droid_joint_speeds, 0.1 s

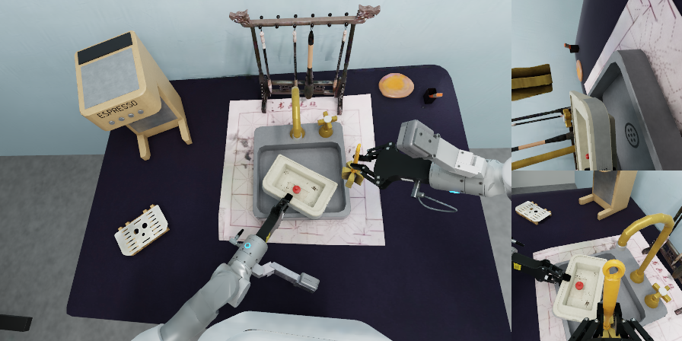R joints 41 81 -40 -123 61 28 35, 378 -113 295, 32 78 -53, 94 -32 10, 10. L joints 24 34 37 -129 81 19 -18, 333 40 115, 82 -45 -35, -31 17 -94, 23. Camera 156 -4 860, 33 17 -93, 7 -99 -16

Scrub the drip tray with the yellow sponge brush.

[-0.12, -0.23, 0.02, -0.28, 0.45, 0.11, -0.57, 1.00, 0.00, 0.00, 0.00, 0.00, 0.00, 0.00, 0.00, 1.00]
